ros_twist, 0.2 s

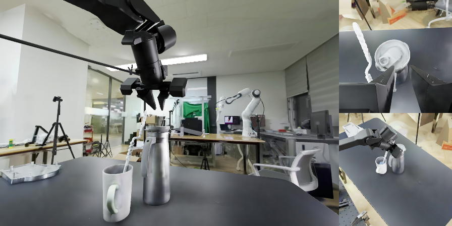R 458 -81 314, 70 17 -69, 15 -98 -8, 21. Camera 108 -278 263, 91 41 8, 41 -91 1

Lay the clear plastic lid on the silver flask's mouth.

finished: true
